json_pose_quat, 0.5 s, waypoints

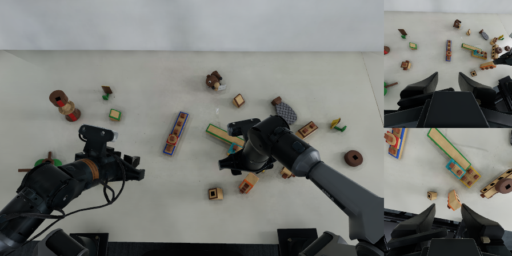R 208 -138 147, -1 3 -100, 18 -98 -3, 55. L 202 161 231, 48 -32 -82, -30 -94 19, 44. Camera 2 2 849, 42 1 -91, 1 -100 0
{"right": {"position": [0.208, -0.138, 0.147], "rotation": [0.014, -0.996, -0.092, 0.006], "gripper": 0.055}, "left": {"position": [0.202, 0.161, 0.231], "rotation": [0.136, 0.946, -0.118, 0.271], "gripper": 0.044}}

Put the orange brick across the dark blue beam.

{"right": {"position": [0.178, -0.117, 0.139], "rotation": [-0.086, -0.826, -0.556, -0.020]}, "left": {"gripper": 0.045}}
